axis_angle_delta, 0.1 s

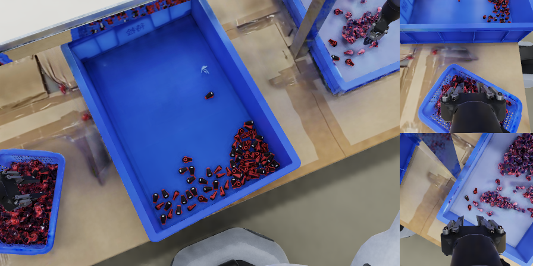R 501 -586 168, 0 0 -100, 53 -85 0, 36. L 467 350 117, 4 -40 -91, -99 -10 0, 36. Camera 195 26 1132, 24 -10 -97, -38 -92 0

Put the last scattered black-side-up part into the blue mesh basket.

right position: 0.0 0.0 0.0; gripper: 3.7
left position: 1.2 -6.1 3.2; rotation: -0.93 -0.19 -0.33 1.8; gripper: 3.7
